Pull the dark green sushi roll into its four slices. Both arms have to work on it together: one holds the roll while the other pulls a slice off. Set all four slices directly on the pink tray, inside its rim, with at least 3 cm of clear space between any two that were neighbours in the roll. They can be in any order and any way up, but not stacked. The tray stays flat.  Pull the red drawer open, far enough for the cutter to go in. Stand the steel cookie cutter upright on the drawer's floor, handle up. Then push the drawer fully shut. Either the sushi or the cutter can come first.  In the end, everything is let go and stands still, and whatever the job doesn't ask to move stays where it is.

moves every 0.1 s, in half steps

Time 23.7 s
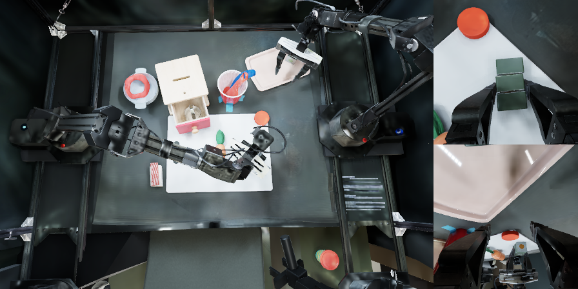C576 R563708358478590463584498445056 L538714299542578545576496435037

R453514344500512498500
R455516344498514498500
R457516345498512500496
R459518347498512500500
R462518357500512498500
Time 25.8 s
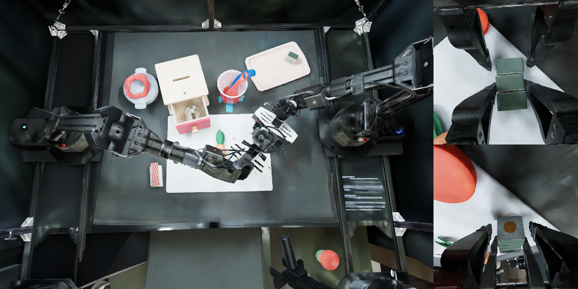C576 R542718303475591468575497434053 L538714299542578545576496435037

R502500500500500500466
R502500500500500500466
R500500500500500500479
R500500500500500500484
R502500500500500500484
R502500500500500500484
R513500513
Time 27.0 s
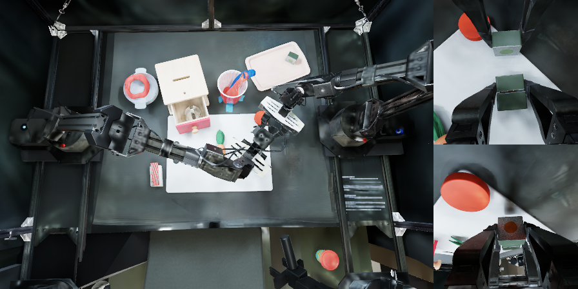C576 R547713312475591467576497435036 L538714299542578546576496436037

R537444595500492500490 L498500496
R532442617502492500490
R520468634502492500490
R512492641502490500490
R502512644502490500490 L500500502500502500520
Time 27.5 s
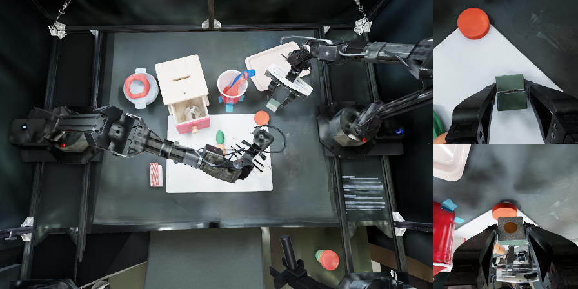C576 R552706335476591466580498440036 L538714299542578546576496435037

R500520644500492498490 L500498502500502500520
R496520646500492498490 L500496502500500500515
R496518646502492500490 L502494502
R494512642502492500490 L495492492
R494508638502492500490 L487490483
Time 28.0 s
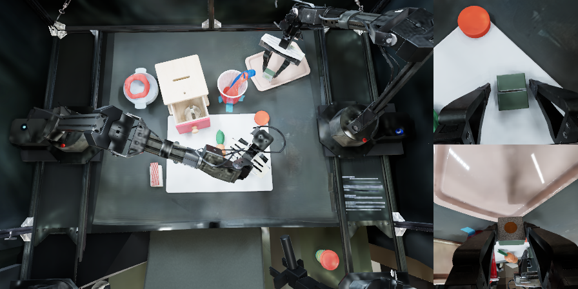C576 R551711369480591464584497445036 L537715299542579546576497435056

R496510612502492500490 L484492477
R498518590502492500490 L484496473
R498528556 L489496481
R500536534 L497494492
R501522518 L500492498
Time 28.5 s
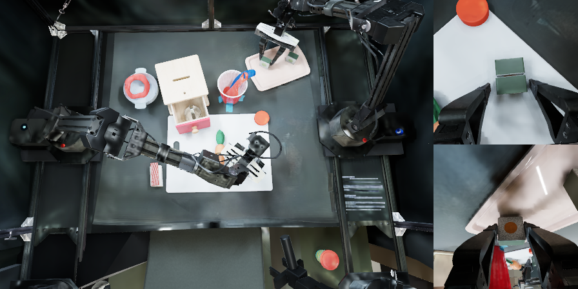C576 R550717382482591462586495449036 L535716295541579545576497435056

R501506514 L502490500
R503496510 L502490500
R503496510 L502490500
R503494510 L500494500
R503494510
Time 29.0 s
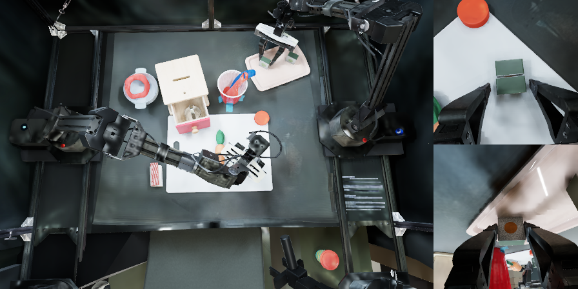C576 R550718382482591462586496449036 L535715295542579545576497435056

R503496508
R502496506
R502496506
R502498504
R502496502
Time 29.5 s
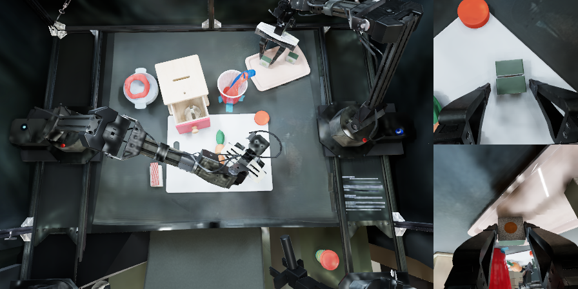C576 R551718383481591463586497449036 L535714295542579546576497435056

hold
R498496500
R498496500
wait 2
R498498500500500502522 L500500498500500500464
R498500500500500502522 L500500498500500500464
R498500500500502500516 L500500500500500500478
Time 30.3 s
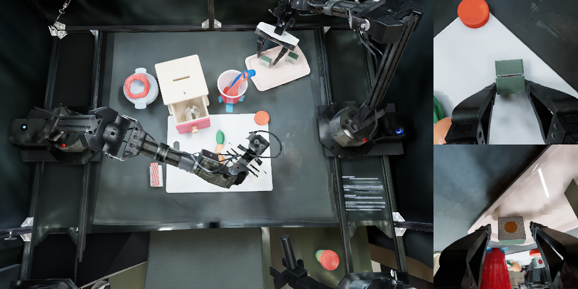C576 R551718383481591463586497449055 L535714295542579546576497435038

L500500498500500500484
L500500500500500500484
L500500498500500500484
R491482483
R482460469
R483446433
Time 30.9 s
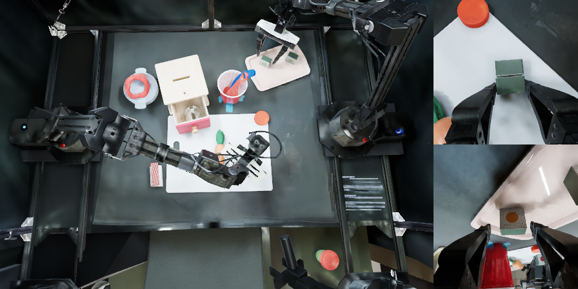C576 R549713382480591465585498447057 L535714295542579545576497435038

R485444403498500500500
R509470372498504500500
R530498356498508500500
R537516346496510500500
R533522344496510498500
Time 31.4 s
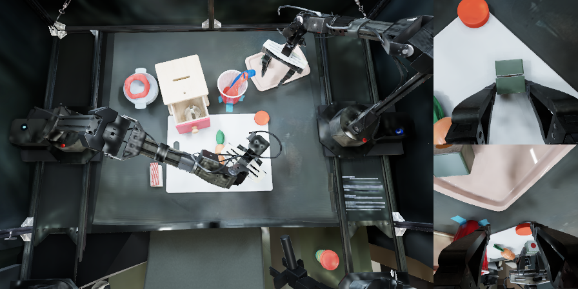C576 R551707358477591466583500444057 L535714295542579545576497435038

R518524339496510498500
R504524336496510498500
R483524338494508498500
R469526343494508496500
R464526359496508496495
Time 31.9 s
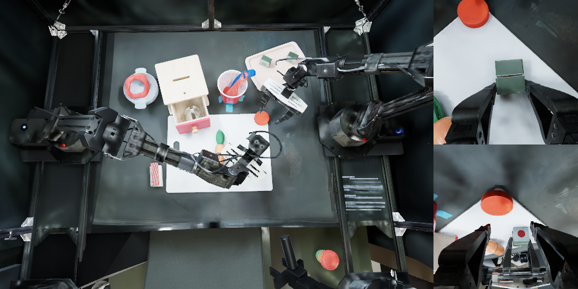C576 R548709324473591467577500437057 L535714295542578545576497435038

R463528369496508496495
R469532400498504496495
R476540422498502494500
R478546444499502492500
R475546456500502494500
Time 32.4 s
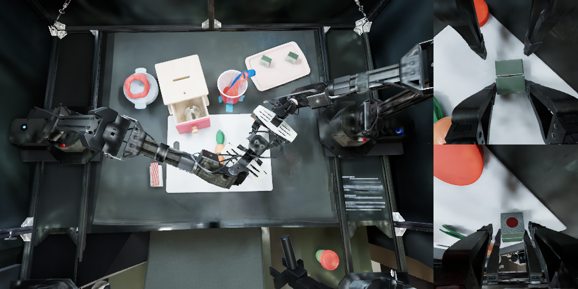C576 R538714302472590468575500434051 L535714295542578545576496435038

R486536473
R497524486
R502518496498500494500
R504516498498500494500
R506516498498500494500
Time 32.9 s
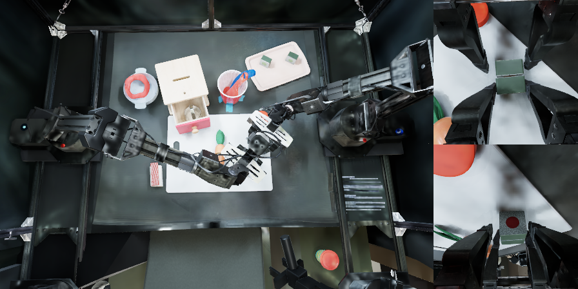C576 R536716299472590468575500434051 L535714295542578545576496435038

R506516500
R506512500
R502506500
R502504500
hold
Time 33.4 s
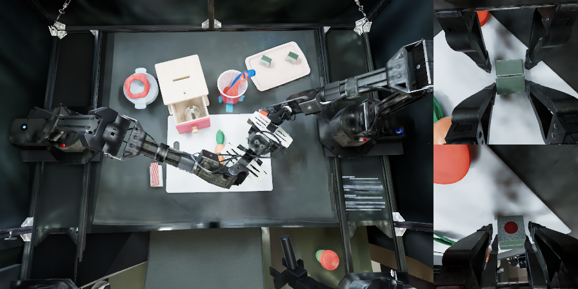C576 R537717299474591467575498434051 L535714295542578545576496435038

hold
hold
R500500500500500500468
R500500500500500500468
R502500500500500500481
R500500500500500500483
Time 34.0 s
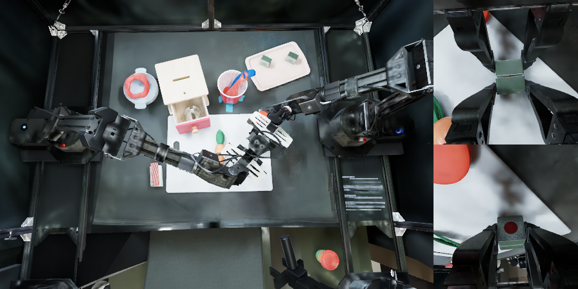C576 R537717299474591467575498434037 L535714295542578545576496435038

R500500500500500500483
R500500500500500500483
R513498515
R526498530
R535490549
R538484557 L496504494
R541466575500496498490 L496502496
